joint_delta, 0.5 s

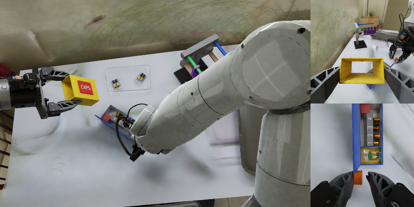R joints 38 -87 -53 -127 153 11 -23, 258 -6 82, 12 13 -98, 75 -66 0, 27. L joints -10 -12 26 -98 -65 -2 -55, 406 178 218, 17 -87 -47, -98 -20 0, 71. Camera 102 -4 864, 34 -6 -94, -12 -99 2

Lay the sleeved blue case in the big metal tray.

R458507445541442493529501 L500500500500500500500459
